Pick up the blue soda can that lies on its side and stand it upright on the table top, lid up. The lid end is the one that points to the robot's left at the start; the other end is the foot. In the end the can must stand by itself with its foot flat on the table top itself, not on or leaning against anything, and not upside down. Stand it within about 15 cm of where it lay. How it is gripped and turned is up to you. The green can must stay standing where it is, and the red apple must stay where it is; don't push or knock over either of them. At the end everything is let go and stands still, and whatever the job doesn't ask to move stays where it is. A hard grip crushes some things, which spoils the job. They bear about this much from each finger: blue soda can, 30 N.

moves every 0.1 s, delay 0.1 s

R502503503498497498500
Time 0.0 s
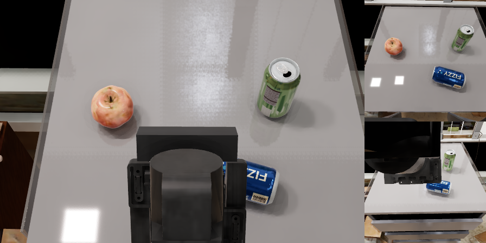C559 R502636295501568574600499500073

R504506505495495496500
R508512510490489492500
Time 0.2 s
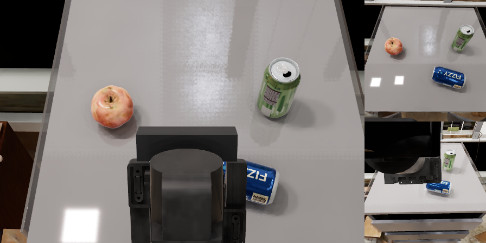C559 R502636296501568574600498501073

R510520512485485489500
R514527511481483487500
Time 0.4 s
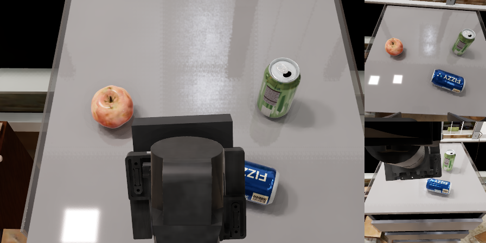C559 R502636299500569572600495506073

R514530508479481485500
R514528506479480485500
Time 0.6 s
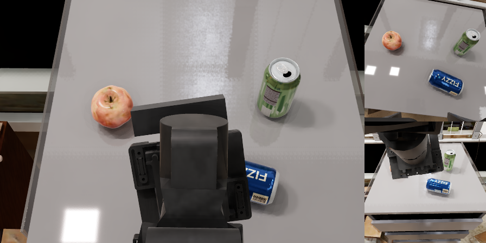C559 R504639302499574567598489513073

R514527506479479485500
R516527505479479485500
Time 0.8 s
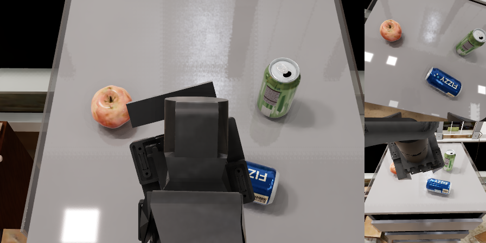C559 R506642305499580561596483523073

R517527505479480485500
R517528504478480485500
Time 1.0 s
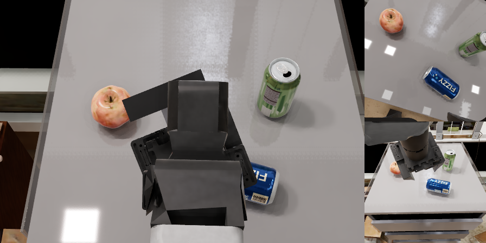C559 R508645308499584554592479534073

R518527504478480484500
R519527504478480484500
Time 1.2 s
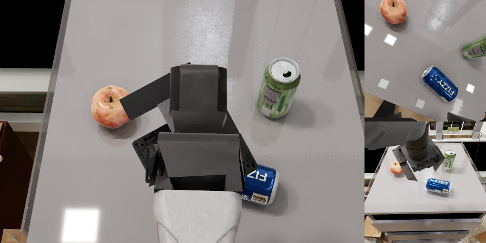C559 R510648311500588547586476544073

R519527503478480483500
R519526503477480483500
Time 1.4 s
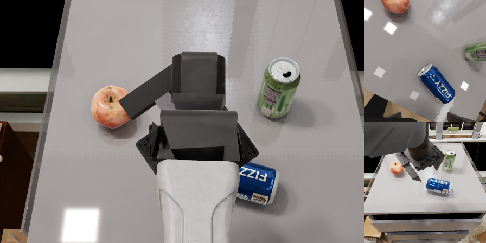C559 R512651313503591540580474554073

R519526503477480483500
R520525504477480483500
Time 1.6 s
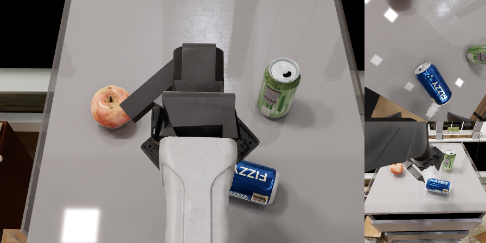C559 R515654316507594533573473563073

R518525503477480483500
R517525503477480484500
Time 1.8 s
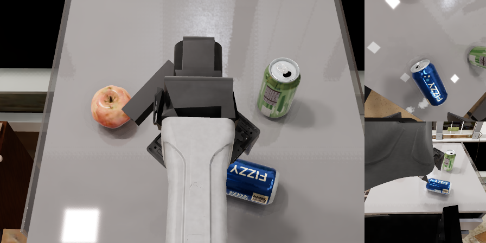C559 R518657318512596526565473571073

R516523503478481484500
R513518499482485488500
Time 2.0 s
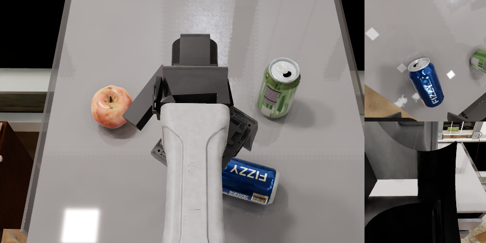C559 R520660321517597520557474578073

R511516498483487489500
R510514498485488490500
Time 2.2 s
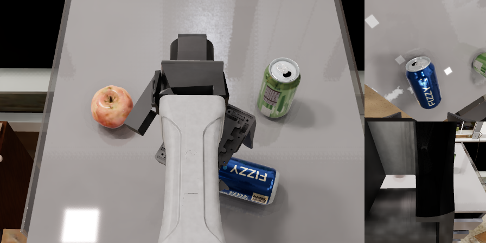C559 R522662322521597514550477584073

R509514500486489491500
R507515499487490492500
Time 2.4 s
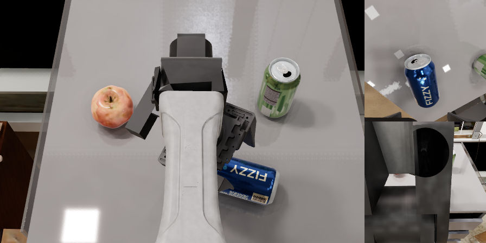C559 R523662323524596512545478587073

R506514498488491493500
R506513498488492494500
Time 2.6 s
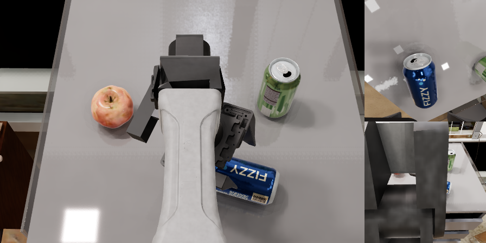C559 R524664323527596509540480589073

R505513499489492494500
R506514500489492494500
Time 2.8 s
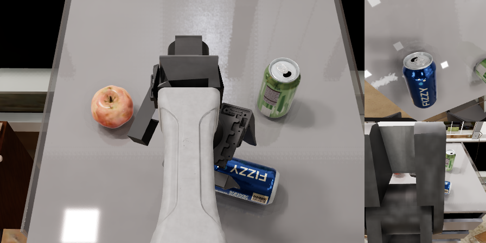C559 R525664324529595508537481591073

R504514498490494495500
R502512497491495496500
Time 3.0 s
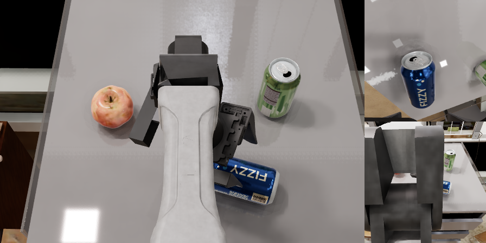C559 R526665325531595506534483592073

R501510496493497497500
R500509495494497498500
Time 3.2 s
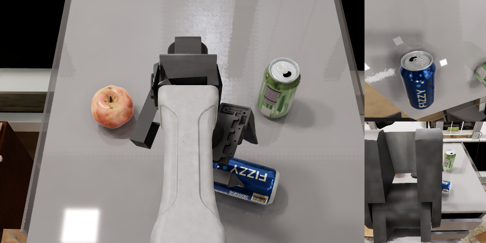C559 R526666325532595505533484593073

R500509496494498498500
R500509495494498498500
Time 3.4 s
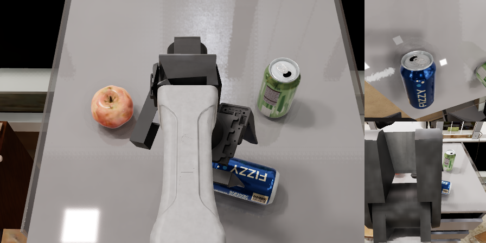C559 R526666325532595505532484593073

R500509496494499499500
R500507497496499499500
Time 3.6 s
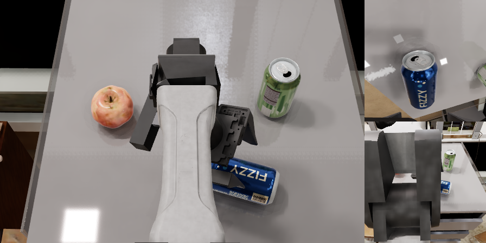C559 R526667325533594503531486594073

R500503498
hold
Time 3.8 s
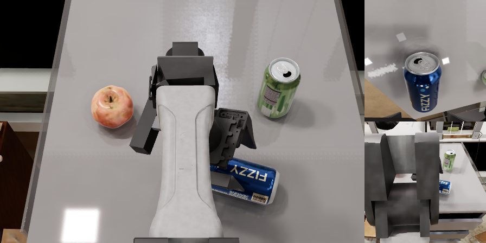C559 R526668324534594501531489594073

hold
hold
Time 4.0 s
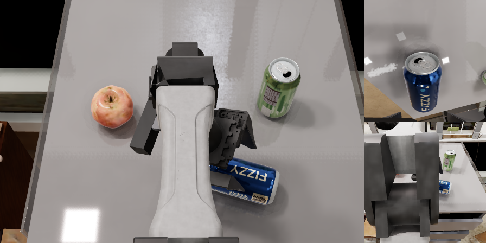C559 R526668324534594500530489595073

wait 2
R499508500499499500500
R499516501
R499525503498498500500
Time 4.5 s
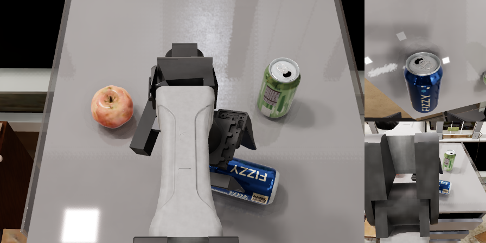C559 R526669324534594499530490595073

R500527506
R500526508500499500500
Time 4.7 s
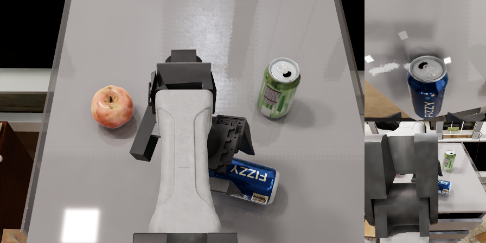C559 R526672323534594498529491595073

R500527507499499500500
R500525506
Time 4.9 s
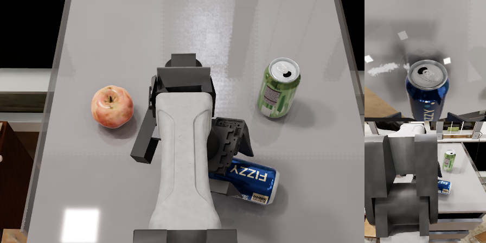C559 R526675324534594498529491595073

R500523505
R500519504
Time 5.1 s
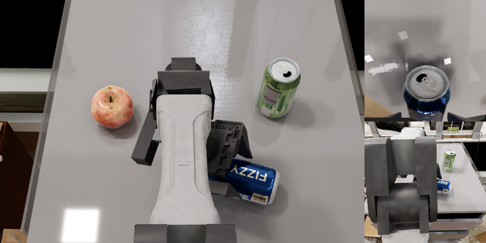C559 R526678324534594497528492596073

R500517505499500500500
R500517504
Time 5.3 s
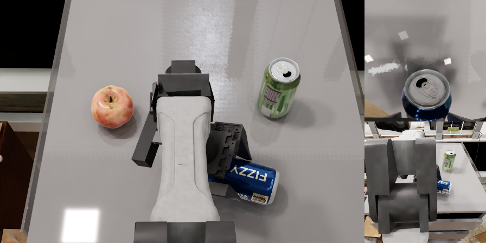C559 R526679324534594497528492596073

R501518504
R501514505
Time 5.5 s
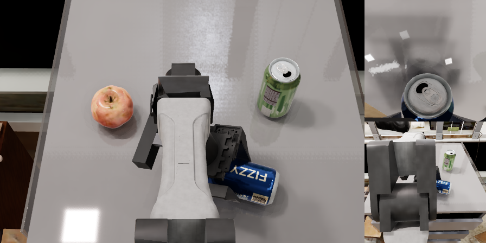C559 R526681324534594496528494596073

R500510505
R500509503
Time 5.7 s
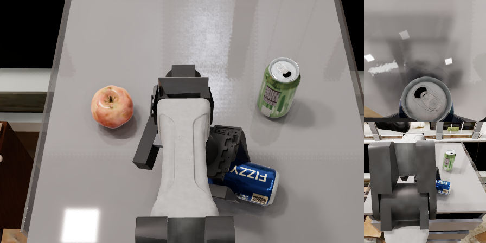C559 R526682325534594496528494596073

R501509502
R501509502
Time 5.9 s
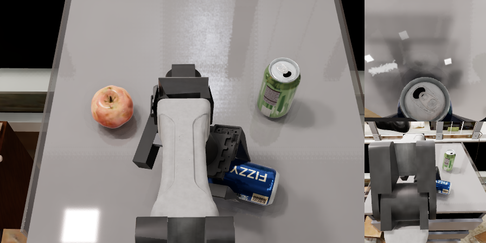C559 R526682325534594497528493596073

R501508501
R501508501
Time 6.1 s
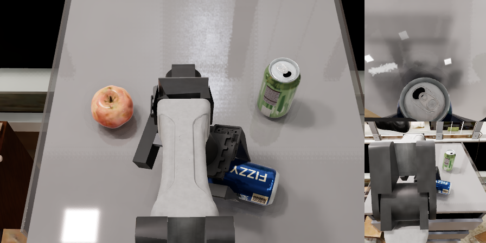C559 R526683325534594497528493596073

R500508501
R500506500
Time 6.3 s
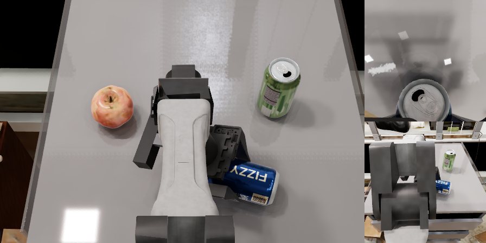C559 R526684325534594497528493596073

R500503500
hold
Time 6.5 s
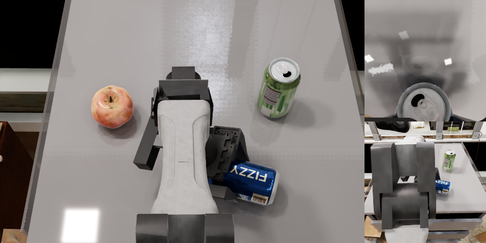C559 R526685325534594496528493596073

hold
hold
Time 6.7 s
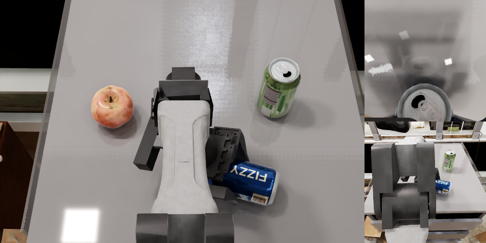C559 R526685325534594496528494596073

R500499500500500500495
R500499500500500500495
R500499500500500500489
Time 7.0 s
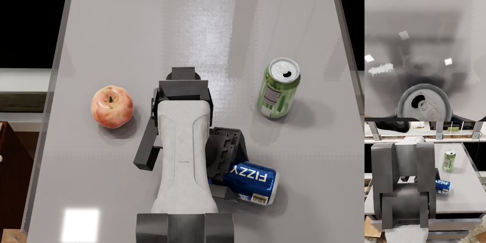C559 R526685325534594496528494596065

R500499500500500500489
R500499500500500500495
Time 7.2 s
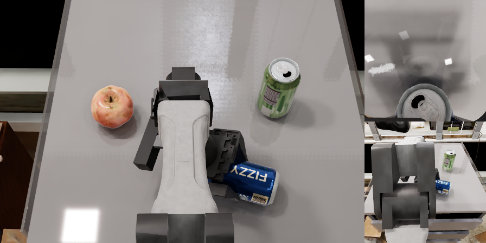C559 R526685325534594496528494596065

R500499500500500500489
R500499500500500500495
